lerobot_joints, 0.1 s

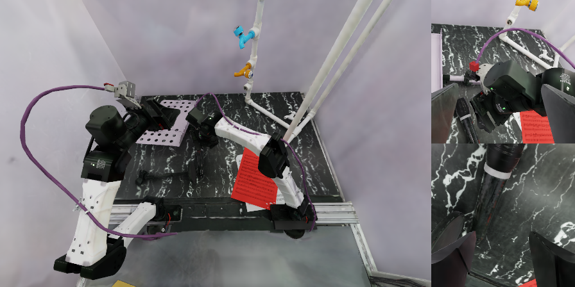R joints 54 130 122 -62 3 28, 291 98 114, 25 25 -94, 44 -89 -12, 58. L joints -11 49 73 -31 14 -23, 262 202 420, 91 -41 -11, -33 -85 41, 86. Camera -121 27 853, 51 2 -86, 0 -100 -2
{"right_j1.pos": 53.6, "right_j2.pos": 129.8, "right_j3.pos": 122.0, "right_j4.pos": -62.3, "right_j5.pos": 2.5, "right_j6.pos": 28.0, "right_grip.pos": 68, "left_j1.pos": -11.0, "left_j2.pos": 48.8, "left_j3.pos": 73.1, "left_j4.pos": -30.9, "left_j5.pos": 13.8, "left_j6.pos": -22.8, "left_grip.pos": 100}

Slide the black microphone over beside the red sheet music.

{"right_j1.pos": 54.4, "right_j2.pos": 134.6, "right_j3.pos": 125.8, "right_j4.pos": -65.9, "right_j5.pos": 5.7, "right_j6.pos": 40.1, "right_grip.pos": 68, "left_j1.pos": -11.0, "left_j2.pos": 48.8, "left_j3.pos": 73.1, "left_j4.pos": -30.9, "left_j5.pos": 13.8, "left_j6.pos": -22.8, "left_grip.pos": 100}
